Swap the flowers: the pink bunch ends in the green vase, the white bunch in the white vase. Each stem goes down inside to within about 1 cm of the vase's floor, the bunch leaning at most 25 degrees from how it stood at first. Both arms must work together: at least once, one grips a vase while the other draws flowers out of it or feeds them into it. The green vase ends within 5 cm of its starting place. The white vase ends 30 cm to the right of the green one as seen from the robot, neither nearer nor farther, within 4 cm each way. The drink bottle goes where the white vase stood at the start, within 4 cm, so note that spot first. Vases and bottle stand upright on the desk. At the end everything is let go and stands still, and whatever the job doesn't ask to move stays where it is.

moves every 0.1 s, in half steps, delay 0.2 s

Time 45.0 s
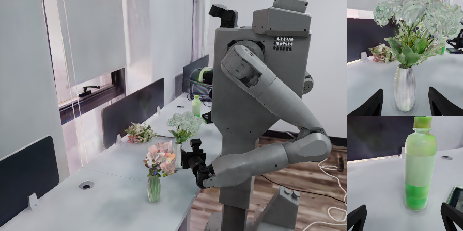C520 R555666708428513568569501572089e691611678 L517655562472491596596500528053e635630519

R506502521502508499500e504524419
R510504515499512498500e502526413
R513508512499512498500
R505504507
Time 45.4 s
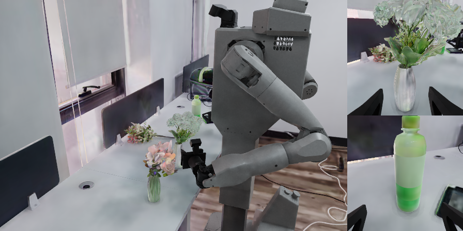C520 R556666712432513573573500568089e692614668 L517655562472491596596500528053e635630519

R500500506e497510471
R500500504e500508472
R503504503
R502506499
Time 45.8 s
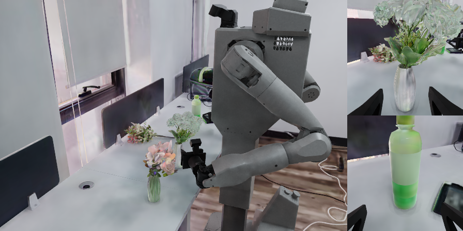C520 R557666713434513574575500566089e692617661 L517655562472491596596500528053e635630519

hold
hold
hold
hold
